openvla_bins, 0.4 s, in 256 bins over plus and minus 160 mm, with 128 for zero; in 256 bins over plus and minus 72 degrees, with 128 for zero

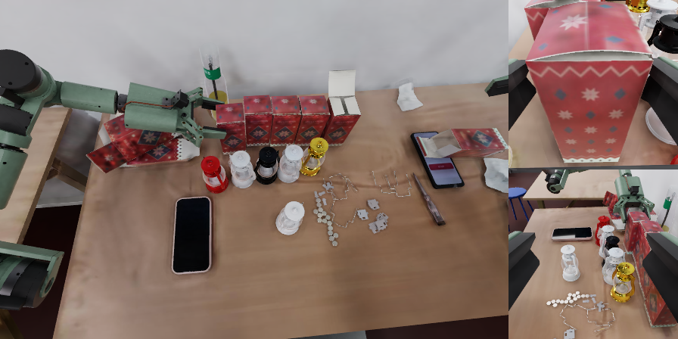R 327 -76 302, -95 15 25, -3 -90 43, 66. L -72 -114 540, 92 8 37, 10 89 -44, 66. Camera 551, 0 -43 -90

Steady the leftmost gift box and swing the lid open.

129 128 128 128 128 128 152 128 128 128 128 128 128 131
